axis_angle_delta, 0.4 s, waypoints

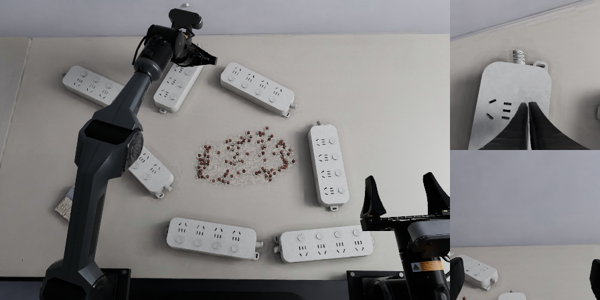R 188 -285 250, 100 8 -1, 8 -99 -9, 100. L 594 120 59, 51 -16 -85, -29 -96 0, 0. Camera 3 2 875, 36 3 -93, 1 -100 -3

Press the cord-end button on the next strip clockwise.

right position: 0.0 0.0 0.0
left position: -0.1 0.0 -2.1; rotation: 0.45 0.89 -0.08 0.9
